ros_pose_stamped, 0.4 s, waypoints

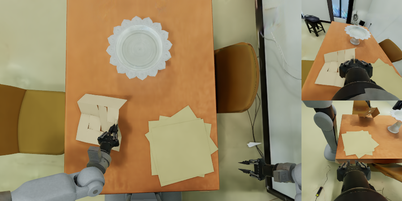R 245 -449 149, 0 53 -85, 100 1 0, 26. L 443 126 187, 67 -23 -70, -11 -97 21, 8. Camera 443 5 1301, 10 -3 -99, -1 -100 3
right_pose: {position: {x: 0.2455, y: -0.4491, z: 0.1490}, orientation: {x: -0.676, y: -0.683, z: -0.196, w: 0.196}}
right_gripper: {position: 0.0265}
left_pose: {position: {x: 0.4430, y: 0.1262, z: 0.1866}, orientation: {x: 0.923, y: -0.012, z: 0.367, w: 0.118}}
left_gripper: {position: 0.0085}

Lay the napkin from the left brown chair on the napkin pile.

right_pose: {position: {x: 0.2456, y: -0.4491, z: 0.1491}, orientation: {x: -0.676, y: -0.682, z: -0.196, w: 0.196}}
right_gripper: {position: 0.0273}
left_pose: {position: {x: 0.4379, y: -0.0003, z: 0.1470}, orientation: {x: 0.954, y: -0.157, z: 0.189, w: 0.169}}
left_gripper: {position: 0.0000}
